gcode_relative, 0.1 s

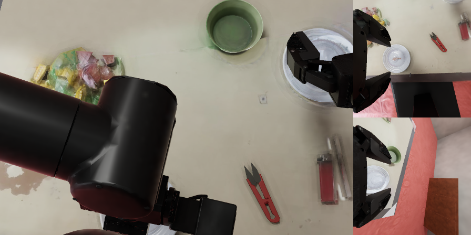R 477 -226 125, 81 12 -58, 14 -99 0, 82. L 213 61 56, 0 0 -100, -97 24 0, 82. Camera 150 6 887, 24 -1 -97, -2 -100 0

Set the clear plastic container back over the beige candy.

T2 G91 G1 X0.5 Y-0.6 Z7.0 A-0.1 B-0.1 C0.0 S82.4
